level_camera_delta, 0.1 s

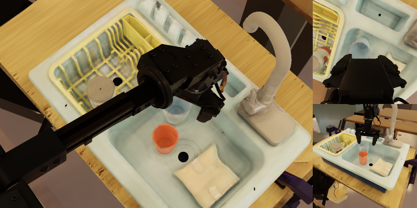R 42 619 248, -9 100 4, 91 10 -39, 51. Camera 733, 0 93 37, 100 0 0

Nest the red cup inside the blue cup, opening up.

R484494478499490494501
